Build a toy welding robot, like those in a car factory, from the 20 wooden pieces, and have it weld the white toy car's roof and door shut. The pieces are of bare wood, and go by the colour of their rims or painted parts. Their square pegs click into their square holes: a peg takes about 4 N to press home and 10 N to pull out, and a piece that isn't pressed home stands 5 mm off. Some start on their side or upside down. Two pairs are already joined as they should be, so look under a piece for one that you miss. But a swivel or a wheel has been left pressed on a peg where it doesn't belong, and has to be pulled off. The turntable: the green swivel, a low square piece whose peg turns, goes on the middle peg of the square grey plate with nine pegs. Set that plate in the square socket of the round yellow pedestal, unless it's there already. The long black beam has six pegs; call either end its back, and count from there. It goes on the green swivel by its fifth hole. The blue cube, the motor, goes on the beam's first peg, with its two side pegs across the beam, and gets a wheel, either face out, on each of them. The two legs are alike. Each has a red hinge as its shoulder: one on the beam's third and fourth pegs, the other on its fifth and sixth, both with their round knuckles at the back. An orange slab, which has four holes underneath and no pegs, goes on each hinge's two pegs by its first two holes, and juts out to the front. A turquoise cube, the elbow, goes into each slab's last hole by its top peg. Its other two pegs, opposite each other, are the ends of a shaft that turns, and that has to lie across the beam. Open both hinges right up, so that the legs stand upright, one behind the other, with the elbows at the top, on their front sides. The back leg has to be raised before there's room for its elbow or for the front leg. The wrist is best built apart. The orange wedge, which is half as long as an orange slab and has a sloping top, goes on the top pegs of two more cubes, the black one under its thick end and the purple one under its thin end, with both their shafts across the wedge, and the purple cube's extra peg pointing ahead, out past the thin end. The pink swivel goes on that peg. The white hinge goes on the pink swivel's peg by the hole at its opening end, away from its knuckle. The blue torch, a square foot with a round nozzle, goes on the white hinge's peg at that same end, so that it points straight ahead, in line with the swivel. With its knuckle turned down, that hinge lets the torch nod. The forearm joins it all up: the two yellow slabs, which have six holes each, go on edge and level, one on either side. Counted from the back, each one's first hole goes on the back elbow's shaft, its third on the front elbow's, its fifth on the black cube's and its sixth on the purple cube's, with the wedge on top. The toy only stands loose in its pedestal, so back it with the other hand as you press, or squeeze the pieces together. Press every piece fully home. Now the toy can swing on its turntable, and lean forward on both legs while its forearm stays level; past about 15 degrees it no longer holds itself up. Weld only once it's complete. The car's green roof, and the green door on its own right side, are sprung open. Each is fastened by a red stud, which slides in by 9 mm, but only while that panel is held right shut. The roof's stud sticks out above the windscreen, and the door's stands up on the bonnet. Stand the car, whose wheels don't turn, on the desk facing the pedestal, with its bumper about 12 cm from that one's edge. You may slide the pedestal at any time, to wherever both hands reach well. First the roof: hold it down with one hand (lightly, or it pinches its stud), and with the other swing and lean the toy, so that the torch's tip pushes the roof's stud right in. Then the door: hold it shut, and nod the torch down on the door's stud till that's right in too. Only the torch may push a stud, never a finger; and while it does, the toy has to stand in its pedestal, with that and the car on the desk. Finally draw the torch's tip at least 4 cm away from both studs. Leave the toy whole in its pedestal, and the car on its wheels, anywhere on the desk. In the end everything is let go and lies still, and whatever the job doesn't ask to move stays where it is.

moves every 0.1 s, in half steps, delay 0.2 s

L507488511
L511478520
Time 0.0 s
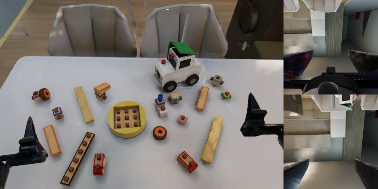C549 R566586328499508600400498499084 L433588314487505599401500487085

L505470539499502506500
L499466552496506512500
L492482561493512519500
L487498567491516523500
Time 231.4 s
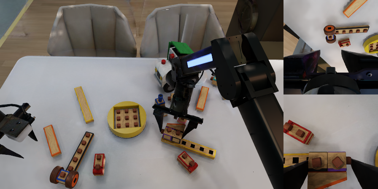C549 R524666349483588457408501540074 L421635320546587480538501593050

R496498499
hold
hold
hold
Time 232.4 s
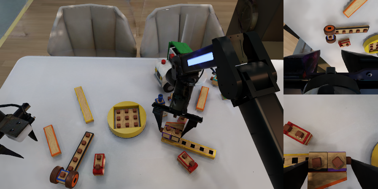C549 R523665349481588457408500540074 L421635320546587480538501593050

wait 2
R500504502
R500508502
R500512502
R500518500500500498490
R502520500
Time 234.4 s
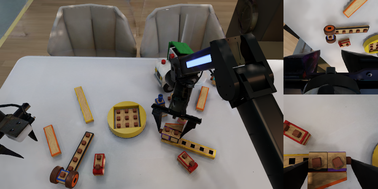C549 R523667349480588457408500540074 L421635320546587480538501593050

R504506501
R504506501
R504506503
R504506503
R504506503
R502494502
R498480502
R496468499500504498490
R492454497500508500490
R477452493500518502490
R461460489499524504490
R450474485497528506490
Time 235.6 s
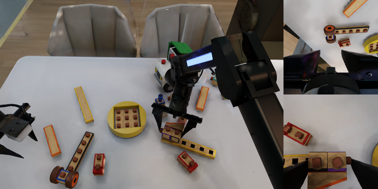C549 R523664349482589458409501542074 L421635320546587480538501593050

R446480485497530506490
R447484489499532504490
R448486493499530504490
R448490497499530506490
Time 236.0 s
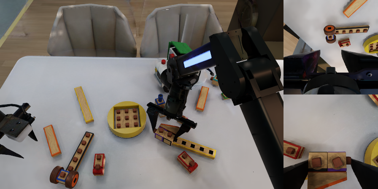C549 R516663345476589461417502556074 L421635320546587480538501593050

R448492499499530506490
R445490503499532506490
R442488508499532506490
R450486515499526506490
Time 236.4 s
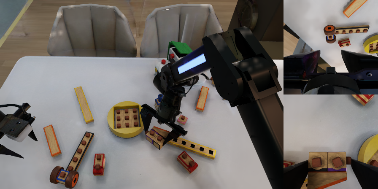C549 R508665344469589467428501569074 L421635320546587480538501593050

R457484522497522504490
R467484524497514504490
R473486519497506504490
R480484511497502506490
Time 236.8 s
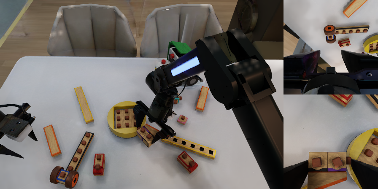C549 R501665347465589472438499578074 L421635320546587480538501593050

R481484510497502506490
R478482513499502506490
R476482517503500508490
R479482519505500509490
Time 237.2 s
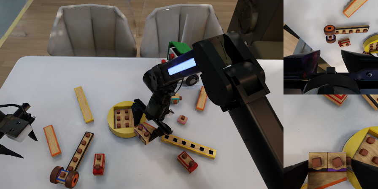C549 R499666349465589472439501580074 L421635320546587480538501593050

R485480518505500509490
R489480519503500508490
R491480519503502508490
R493480519503502508490
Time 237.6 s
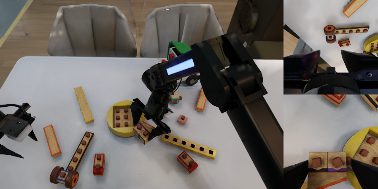C549 R498666350465589472439501579074 L421635320546587480538501593050

R493482519503502508490
R492482517503500506490
R490482513503500506490
R493482507503500506490
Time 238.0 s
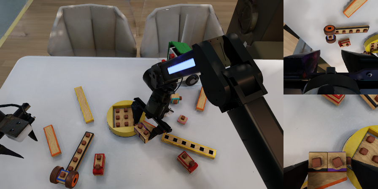C549 R498666351464589471439501580074 L421635320546587480538501593050

R496484501
R501482496499502504490
R505478491
R512478483498498502490
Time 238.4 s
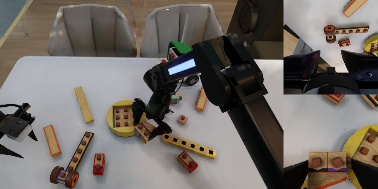C549 R499666351464589472440500580074 L421635320546587480538501593050

R517478480499494504490
R522474483499486504490
R528470490499478504490
R533468492500474502490
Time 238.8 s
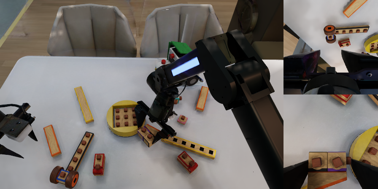C549 R502666347465589471438501578074 L421635320546587480538501593050

R537466495498474502490
R536462499499474504490
R536462501499474504490
R536464503497474504490
